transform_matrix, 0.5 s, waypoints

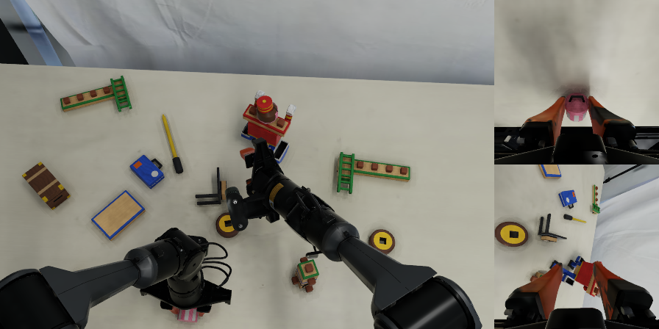R 408 -28 147, 66 44 -60, 58 20 79, 56. L 166 78 24, -19 1 -98, -5 -100 0, 40. Camera -17 -42 989, 46 2 -89, 4 -100 0
right matrix: -0.466 0.584 0.665 0.408 0.876 0.198 0.440 -0.028 0.125 0.787 -0.604 0.147; gripper: 0.056
left matrix: 0.981 -0.053 -0.186 0.166 -0.051 -0.999 0.014 0.078 -0.186 -0.005 -0.982 0.024; gripper: 0.040

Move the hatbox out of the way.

right matrix: -0.216 0.672 0.709 0.409 0.847 -0.232 0.478 -0.040 0.486 0.704 -0.519 0.150; gripper: 0.057
left matrix: 0.981 -0.051 -0.186 0.165 -0.049 -0.999 0.014 0.078 -0.186 -0.005 -0.983 0.027; gripper: 0.000
